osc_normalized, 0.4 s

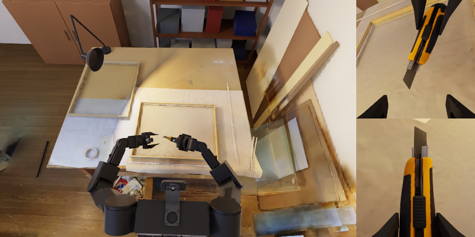R 490 -10 124, 48 50 -72, 87 -22 43, 35. L 484 125 149, 35 -83 -43, -88 -13 -45, 55. Camera -96 -19 1330, 53 1 -85, 3 -100 1

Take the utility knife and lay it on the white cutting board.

[0.007, 0.081, 0.003, -0.011, -0.037, 0.135, 1.00, 0.013, -0.049, 0.015, 0.008, -0.035, -0.152, -0.13]
